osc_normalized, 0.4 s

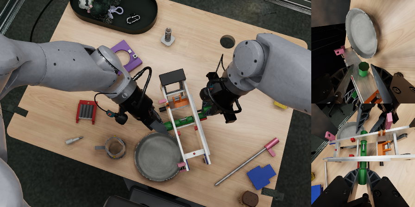R 355 -29 86, -33 27 -90, 81 58 -12, 10. L 286 60 61, -24 -78 -58, 54 39 -75, 43. Camera 93 23 937, 27 9 -96, 33 -95 0

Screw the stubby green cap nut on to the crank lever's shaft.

[0.000, 0.000, 0.000, 0.000, 0.000, 0.000, 1.00, 0.006, -0.003, -0.005, -0.126, 0.175, 0.000, 1.00]
